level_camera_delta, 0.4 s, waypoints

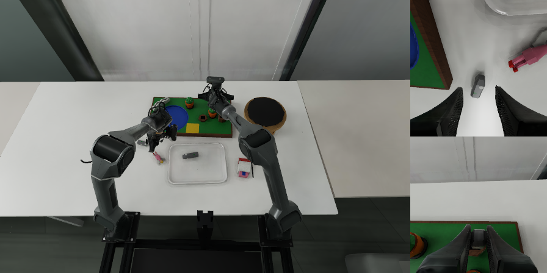R 52 789 719, 1 65 76, 100 3 -4, 20. L -244 846 494, -40 91 11, -4 11 -99, 43. Camera 907, 0 86 52, 100 0 0

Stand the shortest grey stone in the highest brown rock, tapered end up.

R495506499500500498487 L487499501493522512501
